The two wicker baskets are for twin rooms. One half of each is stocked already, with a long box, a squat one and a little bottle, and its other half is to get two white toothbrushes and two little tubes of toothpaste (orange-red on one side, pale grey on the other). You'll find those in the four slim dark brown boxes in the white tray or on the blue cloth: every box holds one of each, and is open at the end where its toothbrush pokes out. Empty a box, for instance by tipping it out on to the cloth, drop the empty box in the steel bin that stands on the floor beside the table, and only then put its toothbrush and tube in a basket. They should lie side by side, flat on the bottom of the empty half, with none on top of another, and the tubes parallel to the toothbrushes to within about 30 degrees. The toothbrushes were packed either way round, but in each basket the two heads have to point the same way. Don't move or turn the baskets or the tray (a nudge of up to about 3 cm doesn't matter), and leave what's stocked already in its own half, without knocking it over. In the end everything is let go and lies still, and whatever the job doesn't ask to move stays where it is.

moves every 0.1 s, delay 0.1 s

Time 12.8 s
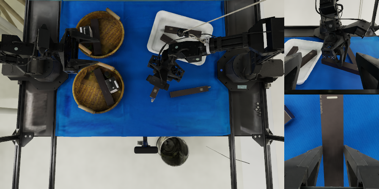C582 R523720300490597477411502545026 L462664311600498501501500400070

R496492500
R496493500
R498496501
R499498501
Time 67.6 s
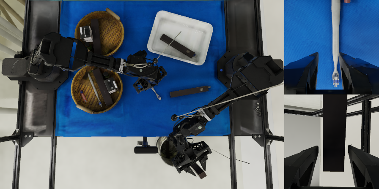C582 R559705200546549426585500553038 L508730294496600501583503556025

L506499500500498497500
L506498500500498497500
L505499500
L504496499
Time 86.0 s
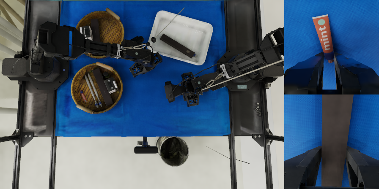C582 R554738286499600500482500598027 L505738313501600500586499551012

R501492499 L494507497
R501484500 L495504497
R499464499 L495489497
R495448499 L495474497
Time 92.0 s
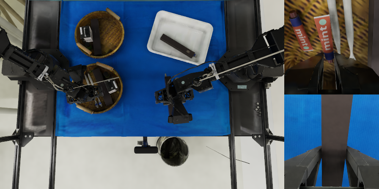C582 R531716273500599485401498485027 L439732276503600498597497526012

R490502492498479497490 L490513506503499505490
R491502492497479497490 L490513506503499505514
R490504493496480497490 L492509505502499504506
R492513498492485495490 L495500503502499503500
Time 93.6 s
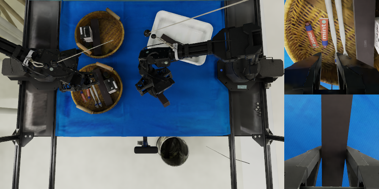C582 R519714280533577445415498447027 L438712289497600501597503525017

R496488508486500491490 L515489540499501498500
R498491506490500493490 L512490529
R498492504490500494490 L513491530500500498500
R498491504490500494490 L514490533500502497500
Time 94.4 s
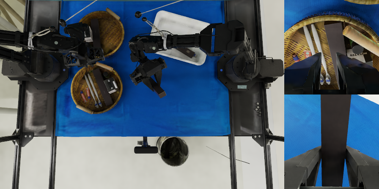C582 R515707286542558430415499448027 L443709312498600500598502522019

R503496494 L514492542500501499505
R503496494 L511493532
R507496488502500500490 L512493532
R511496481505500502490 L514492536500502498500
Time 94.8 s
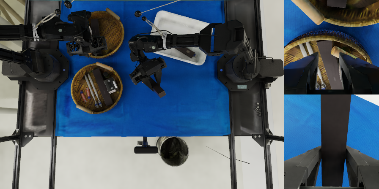C582 R515707286542558430414498448027 L445707323497600500598503520025

R515493475507499504490 L515491543
R513491479506499503490 L511493533
R515491477507500503490 L511493533501500499500
R518493474508500504490 L513492537
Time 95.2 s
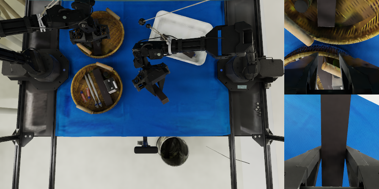C582 R518707280539565435415499448027 L448706334497600499598503518025

R520492469509500505490 L514491544501502499500
R517493474506499504490 L510492535
R519496472505499502490 L510492532
R522498468505500502490 L510492532
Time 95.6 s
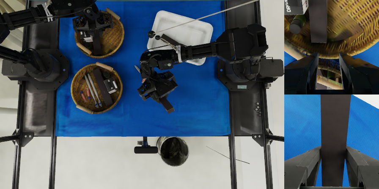C582 R523707271534574442415499447027 L451705346497600499599504516025

R523498467505501502490 L510492532501501498500
R525499463504500502490 L507493524
R526500463503500501490 L506493515
R524501466503500501490 L505494510
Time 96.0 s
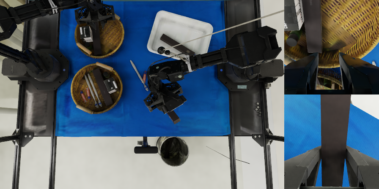C582 R529707262531578446415498448027 L453704353497600499599504516025

R525501465503500501490 L504494508
R525501463503500501490 L503494507
R524501465503500500490 L503494506
R524499463 L503494506
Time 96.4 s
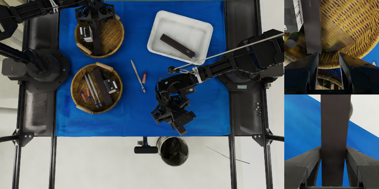C582 R535708250529582450415498448027 L453704354497600499599503515025

R524496463 L502496505
R524495461 L502497503
R524492459 L501499502
R524490458 L501499500
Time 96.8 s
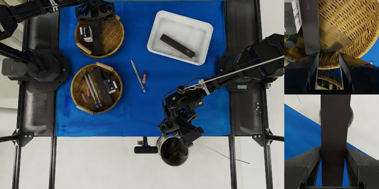C582 R542708238529583452415499448027 L454703355498600500599502515025

R521487458497500499490
R515488468497500499490
R515489468497500499490
R515489464497501499490
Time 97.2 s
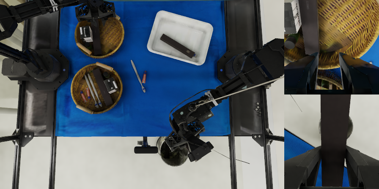C582 R548706226530582451415499447027 L454703355498600500599502515025

R519490458497500498490
R517495467498500497490
R516496468498500497490
R515496468499501497490
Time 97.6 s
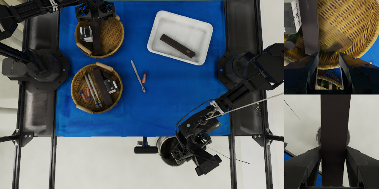C582 R553702215530581449415498447027 L454703355498600500599502515025

R515496467
R516496470498499498490
R512497478
R509498483
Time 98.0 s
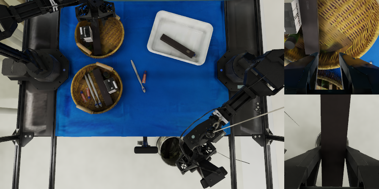C582 R557701206530580448415498447027 L454703355498600500599502515025

R508498485
R509498485
R509499486
R508499487
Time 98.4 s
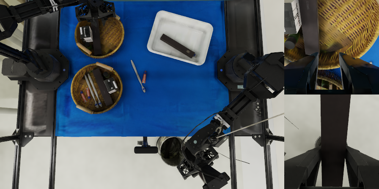C582 R558700202530580448415498447027 L454703355498600500599502515025

R508499488
R508499488
R508500491
R506500493
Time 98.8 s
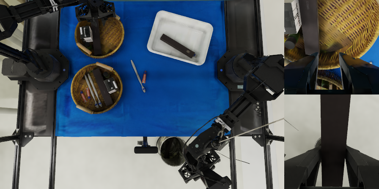C582 R560699200530580448415498447027 L454703355498600500599502515025

R505500494
R506500494
R505501495
R505500496
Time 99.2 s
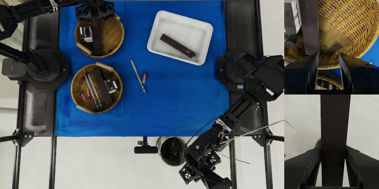C582 R560699199530580448415498447027 L454703355498600500599502515025

R505499496
R505500497
R504500497
hold
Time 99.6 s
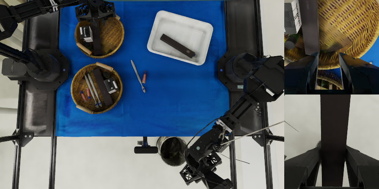C582 R561699198531579448415499447027 L454703355498600500599502515025

hold
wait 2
R499500501497500498490 L505502494
R500502501495500496490 L510502488501499500500
R499503502491500495490 L518505477500498500500
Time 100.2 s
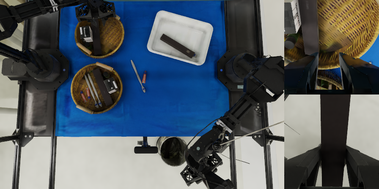C582 R562699197533578446415499447027 L454703355498600500599502516025

R497508505490501493490 L524507470500497500500
R496507506489502493490 L526508468500497500500
R498508505489502492490 L527508467500497500500
R499507504488501492490 L528508468500497500500
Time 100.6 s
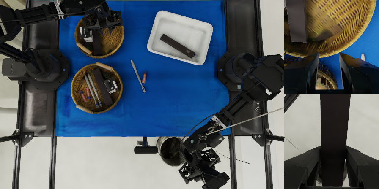C582 R561699197539566435415497447027 L463705344499600501598501521025

R499508504488501491490 L528508467499497501500
R499507505492501493490 L520506476
R499507506492501493490 L520506476500498500500
R500507505491501492490 L522507473500497500500
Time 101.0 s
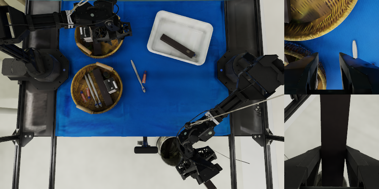C582 R561700197543555428415497447027 L471707335498600500597502524025

R500507505489501491490 L526507468500497500500
R500507506492501493490 L520505474
R500506505492501493490 L520505475500498500500
R501506505491500493490 L522506473500496500500
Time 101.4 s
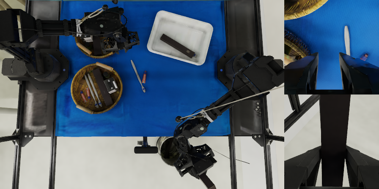C582 R561701197546542422415497448027 L478709326498600501596501528025

R500508506490500492490 L526508468500496500500
R499507506493500493490 L519506474
R499505506494501495490 L519507475500498501500
R501505505495500495490 L521510474500496501500
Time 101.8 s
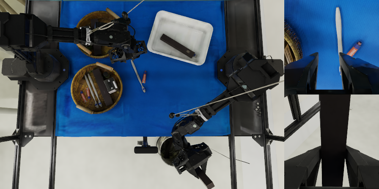C582 R560703198549530418415498448027 L487711317499600501595501532025

R501505505495500495490 L522513471500496501500
R501505505497500496490 L517522475500497500500
R501504505 L512529483
R501503505 L508531489500497500500
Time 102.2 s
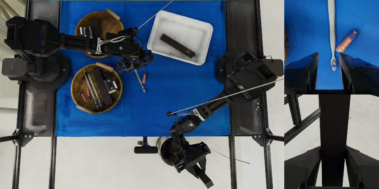C582 R560703198550524417415498448027 L493717309498600501593502536025

R501503505 L504521494
R500502504500500499514 L500519497
R500501502500500500513 L498519497
R501500501500500500511 L496519498500499501500
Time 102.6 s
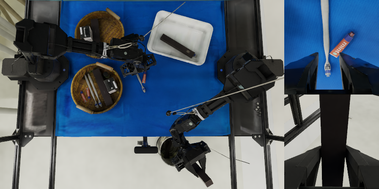C582 R560704199550524417415499448032 L496724308499600501592500538025

L495517498
L495514498
L495513498
L495512498
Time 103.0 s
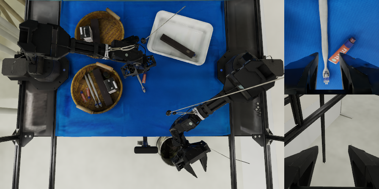C582 R561704199550524417415499448038 L496729308500600501592500539025

L495510498
L494509498
L494510498
L494508499
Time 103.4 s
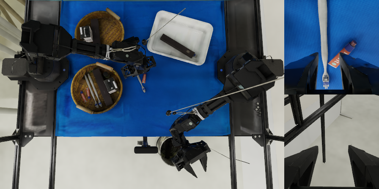C582 R561704199550524417415499448038 L496731308500600501592500539025

L495505498
L495504498
L495503498
L495503498
L495503499
L496502498
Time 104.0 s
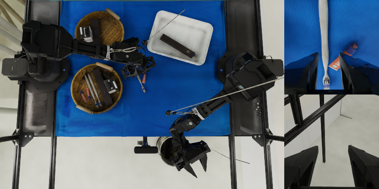C582 R561704199550524417415499448038 L496732308500600501592500539025

L498502498
L498501499
hold
hold
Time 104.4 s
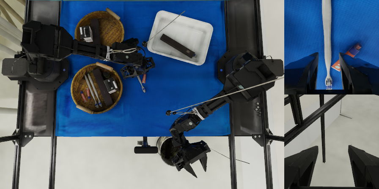C582 R561704199550524417414499448038 L495733307499600501592501539025

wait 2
L500504500
L500507501
L499516500
L500520499
L499519500
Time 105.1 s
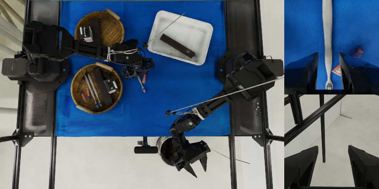C582 R560704199550524417414499448038 L495736307499600501592501539025

L499515499
L499510499
L499509499
L499509499
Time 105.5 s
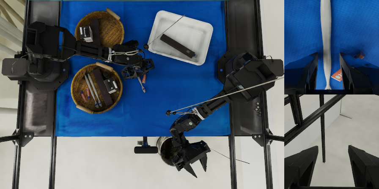C582 R560704199550524417414499448038 L495738307500600501592500539026

L499509500
L498510500500500502474
L498509499500500501474
L498508500500500501486
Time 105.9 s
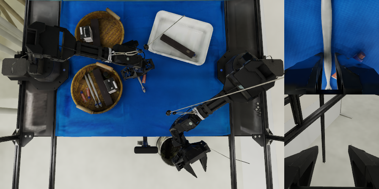C582 R560704199550524417414499448038 L495738307499600501592500539011

L498508501500500501492
L497508501500500501492
L498508501500500501492
L498508500
L498507501
L497506501
L498503501
L498488501
L498472501
L499459501
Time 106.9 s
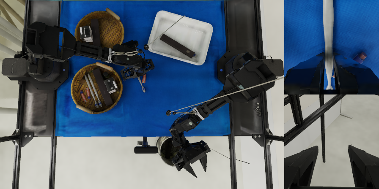C582 R560704199550524417414499448038 L494738307497600501592502539009

L505446500
L507456500499500496492
L507470500499500496492
L507482501500500497492
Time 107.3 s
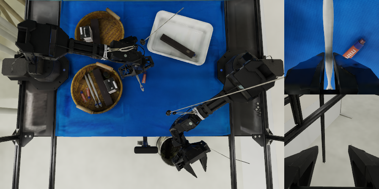C582 R560704199550524417414499448038 L493727307495600501592504539009

L507485500500500497492
L507487500500501496492
L507488500499500496492
L506488501499500496492
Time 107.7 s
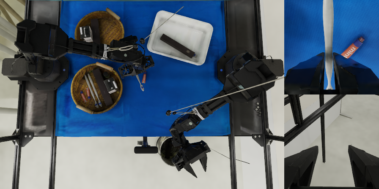C582 R560704199550524417414499448038 L493726307495600501592504539009

L506488500500500496492
L505491501
L504494501
L502497500
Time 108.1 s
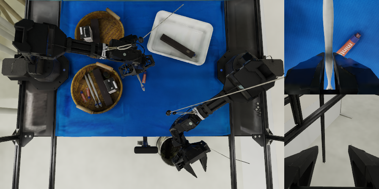C582 R560704199550524417414499448038 L494724307497600501592502539009

hold
hold
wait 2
R500500504501503501500 L497493504500501500492
R498502510502505501500 L494487508500502500492
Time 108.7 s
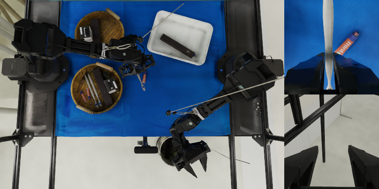C582 R561704199549524417414499449038 L494722307499600501592501539009

R497502518504509502500 L487479515500503501492
R495503524505512502500 L482475522500503501492
R495503525506513502500 L480475524500503502492
R496504526506513502500 L475483527500503502492
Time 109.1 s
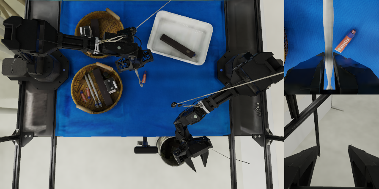C582 R560704205540529413409499458038 L492714311500600501594499535009

R496505527507514502500 L471490530500504503492
R496505527507514502500 L470494532499503503492
R496506527507514500500 L469499534499503503492
R496507526507513500500 L469503534499503502492
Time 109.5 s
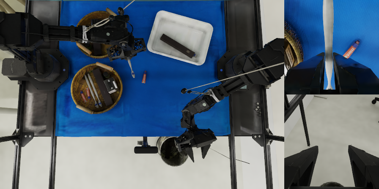C582 R558704215522538410403498475038 L482707322500600501596499529009

R496508527507513500500 L468507533500503502492
R498508519505510499500 L476507523500502503492
R497508520505510498500 L476508523499502503492
R498509522506512498500 L473508527499503503492
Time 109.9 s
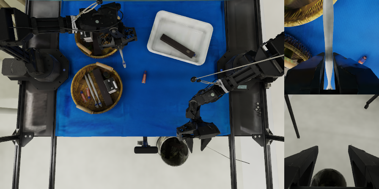C582 R557704222511543410401497486038 L475707331500600501597499526009

R496508526507513498500 L469507533499503502492
R497508520506510498500 L475508525499501503492
R497509520506510498500 L476508524499502503492
R498510522507511498500 L474509525499504503492
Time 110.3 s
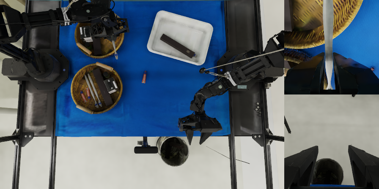C582 R556704229499548412400497500038 L467706340500600501598499522009

R497510526508513497500 L469508531499503502492
R498510520506509497500 L475508524
R498511524507511497500 L476513523499501503492
R498512531508515496500 L474517524499503503492
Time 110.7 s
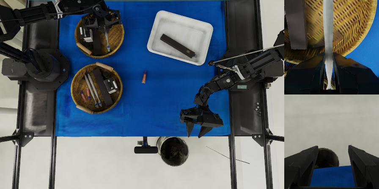C582 R555705236488553416401497513038 L459707350501600501598499518009

R497511527507513497500 L476517521498502503492
R497512529508514496500 L483528514498501503492
R496512533509516495500 L489539506
R497512528508512496500 L492537502498501503492
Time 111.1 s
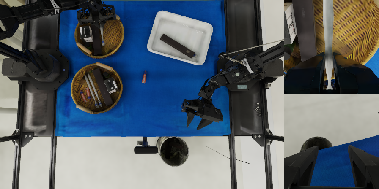C582 R553706247473561425405498532038 L454712356501600502599498514009

R497512526508511496500 L492542500498500503492
R497513527508512495500 L493548499498500503492
R497513528508513495500 L493551498497500504492
R497513534509516494500 L492549498497500504492
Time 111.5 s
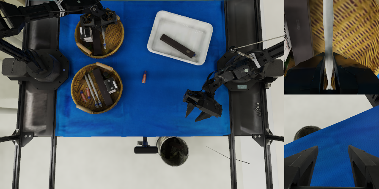C582 R552706256465567434411499546038 L454723357502600503599498514009

R496514540510518493500 L492545497497500504492
R495514544510519492500 L491535497497499504492
R495514545511519492500 L491524496498499504492
R495513544511519491500 L490517496498499504492
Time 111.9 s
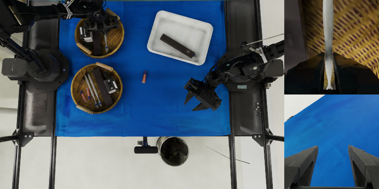C582 R550707270456575450425500567038 L454732358502600503599498514009

R496513544510519491500 L491514496497499504492
R495512544509519490500 L491514496497499504492
R495511544509519490500 L491513496497499504492
R494510544508519489500 L491513496497499504514
